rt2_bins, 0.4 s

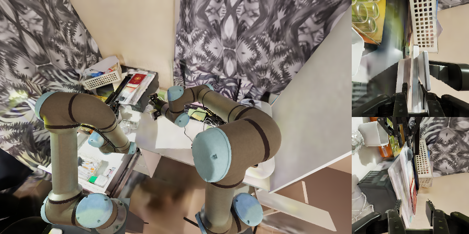R 583 139 257, 74 62 -26, 20 17 96, 42. L 619 370 182, 99 -12 -6, 6 6 100, 23. Camera -100 -9 919, 63 -1 -77, -1 -100 1

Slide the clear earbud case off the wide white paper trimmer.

0 128 128 128 128 128 128 132 125 129 126 128 128 128 254
